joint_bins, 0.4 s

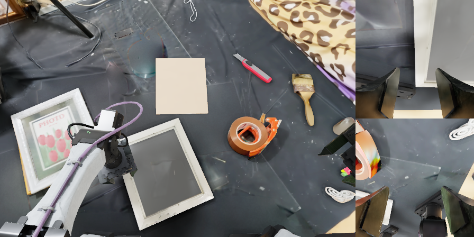R joints -45 83 79 -72 -6 9, 200 -400 195, 24 -10 -97, -79 -60 -13, 83. L joints -7 84 53 -58 -2 -28, 204 193 74, 2 3 -100, 35 -94 -2, 55. Camera 64 22 827, 40 -1 -91, -2 -100 0

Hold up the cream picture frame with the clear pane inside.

99 152 121 141 134 153 227 128 127 129 127 128 128 158
